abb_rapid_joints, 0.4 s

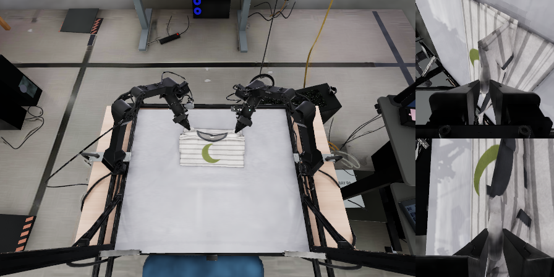R joints -48 127 92 -73 -50 -43, 182 -121 96, -65 45 -61, 67 -3 -74, 12. L joints 50 127 94 -73 51 42, 194 120 99, -63 -49 -60, 68 3 -74, 12. Camera -295 19 1035, 42 0 -91, 1 -100 0
T_ROB_R: MoveAbsJ [-48.5,126.6,92.5,-72.7,-50.0,-42.9], vmax, fine, tool0;
T_ROB_R: g_MoveTo 11.7;
T_ROB_L: MoveAbsJ [50.2,127.2,94.2,-72.9,50.7,42.4], vmax, fine, tool0;
T_ROB_L: g_MoveTo 11.8;

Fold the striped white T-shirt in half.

T_ROB_R: MoveAbsJ [-49.5,130.0,95.3,-74.1,-50.1,-44.3], vmax, fine, tool0;
T_ROB_R: g_MoveTo 0.0;
T_ROB_L: MoveAbsJ [51.1,130.7,97.3,-74.8,50.5,43.7], vmax, fine, tool0;
T_ROB_L: g_MoveTo 0.0;
